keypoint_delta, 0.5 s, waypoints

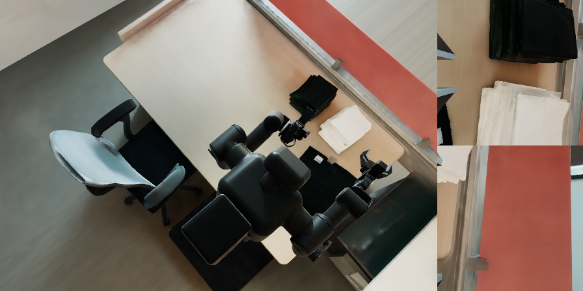R 748 1582 472, 62 26 74, 77 0 -64, 107. L 421 1649 631, 49 79 36, 68 -9 -73, 32. Camera 1805, 0 95 32, 100 0 0

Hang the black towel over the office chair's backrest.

L504509470480517485478518482
